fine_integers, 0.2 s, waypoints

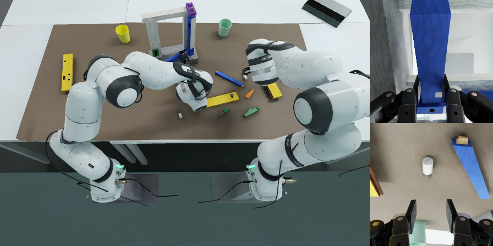R 507 -339 79, 54 24 -81, -42 91 0, 42. L 592 15 97, 96 27 2, -2 -2 100, 33. Camera -226 3 1034, 40 0 -92, -1 -100 0
50733,-33887,7932,-5418,24620,1716,4204,59164,1506,9673,10626,13878,14337,3250

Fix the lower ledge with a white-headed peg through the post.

49786,-34922,7163,-5349,24795,1670,4258,59224,1104,9557,10638,13872,14264,34
